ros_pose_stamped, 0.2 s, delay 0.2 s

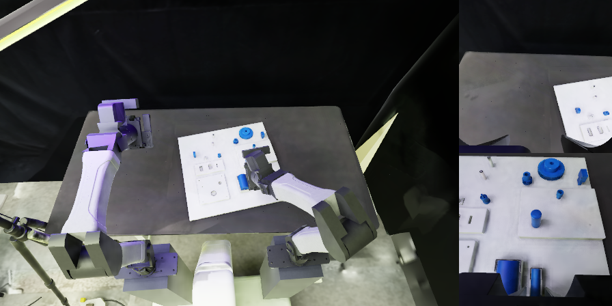R 263 -137 32, 63 10 -77, 16 -99 0, 25. L 337 248 234, 75 -1 -66, -1 -100 0, 73. Camera -196 -26 926, 56 -2 -83, -6 -100 -2
right_pose: {position: {x: 0.2628, y: -0.1374, z: 0.0319}, orientation: {x: -0.937, y: -0.074, z: -0.340, w: 0.027}}
right_gripper: {position: 0.0254}
left_pose: {position: {x: 0.3375, y: 0.2480, z: 0.2335}, orientation: {x: 0.912, y: -0.003, z: 0.411, w: 0.003}}
left_gripper: {position: 0.0730}

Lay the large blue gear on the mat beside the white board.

right_pose: {position: {x: 0.2492, y: -0.1405, z: 0.0604}, orientation: {x: -0.939, y: -0.074, z: -0.336, w: 0.027}}
right_gripper: {position: 0.0399}
left_pose: {position: {x: 0.3374, y: 0.2480, z: 0.2333}, orientation: {x: 0.912, y: -0.003, z: 0.411, w: 0.003}}
